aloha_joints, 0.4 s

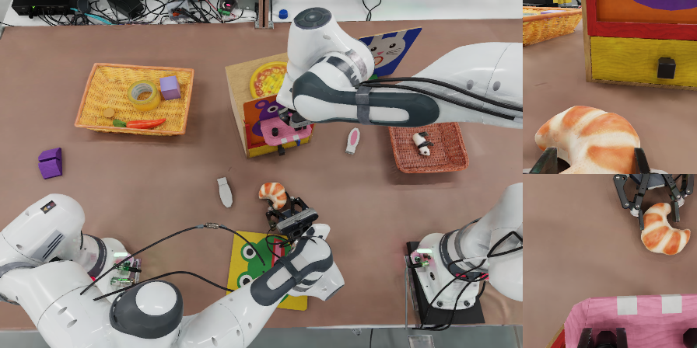R joints 66 7 -17 -114 5 117 -147, 347 -85 252, -8 -3 -100, -27 96 -1, 19. L joints 48 -80 -131 -86 8 108 -126, 195 -29 22, 86 41 -31, 43 -90 0, 59. Camera -98 23 1034, 35 0 -94, -1 -100 -1
[0.843, -1.388, -2.295, -1.494, 0.147, 1.890, -2.195, 0.69, 1.149, 0.123, -0.290, -1.989, 0.082, 2.038, -2.558, 0.22]

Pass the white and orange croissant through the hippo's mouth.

[0.814, -1.340, -2.261, -1.539, 0.160, 1.885, -2.165, 0.22, 1.147, 0.133, -0.293, -1.985, 0.076, 2.059, -2.557, 0.00]
